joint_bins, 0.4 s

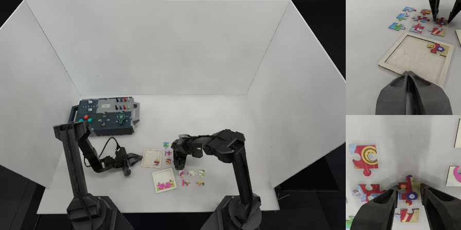R joints 39 31 26 -1 33 132, 278 -55 13, 0 0 -100, -100 1 0, 27. L joints 10 49 48 75 -70 7, 298 147 13, 36 -86 -37, -92 -38 -1, 0. Camera -109 -4 1018, 56 -2 -83, -2 -100 2

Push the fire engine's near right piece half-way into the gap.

128 119 128 130 136 126 144 128 129 128 128 127 128 0
